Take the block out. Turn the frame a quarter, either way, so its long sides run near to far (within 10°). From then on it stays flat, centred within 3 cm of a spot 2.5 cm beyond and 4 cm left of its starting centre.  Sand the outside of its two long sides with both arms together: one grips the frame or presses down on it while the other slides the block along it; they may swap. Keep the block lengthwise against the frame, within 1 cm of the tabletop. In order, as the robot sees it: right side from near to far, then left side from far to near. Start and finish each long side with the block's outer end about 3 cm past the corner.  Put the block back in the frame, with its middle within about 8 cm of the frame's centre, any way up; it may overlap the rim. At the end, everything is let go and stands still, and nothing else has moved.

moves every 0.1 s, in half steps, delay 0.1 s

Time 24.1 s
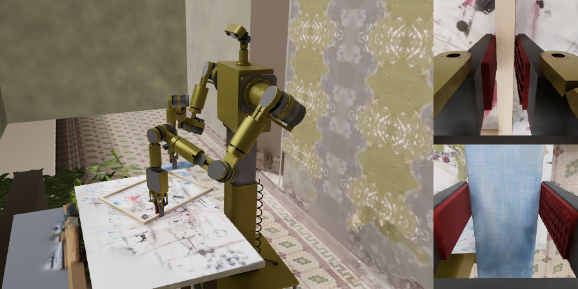C520 R441705722500600500467500595047e452663780 L437714610502600499574498432012e500647579 E500550

R503500505 L472498495499514502490
R501502504 L474500496497512501490
R501502504e517510493 L475500498498514499490
R501502504e520510492 L473498500500516500490
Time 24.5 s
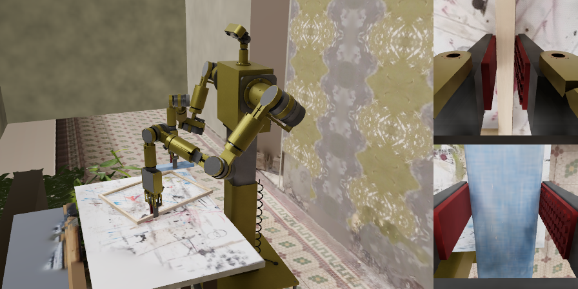C520 R441705723500600500467500594047e453663780 L431714609501600498567498426012e496644580 E500550

L471498499500514500490
R501502503 L475500498500512500490
R501502504 L475500500500512500490
L474500502500514500490
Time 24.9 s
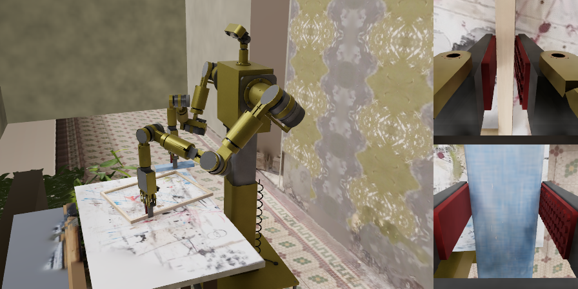C520 R441706723500600500467500595047e455664780 L426714609501600498559498419012e493639581 E500550

R499502502 L473498504500514500490
Re514508494 L474498502500512500490
R501502503e515508492 L478500503500512500490
L480500504500510500490
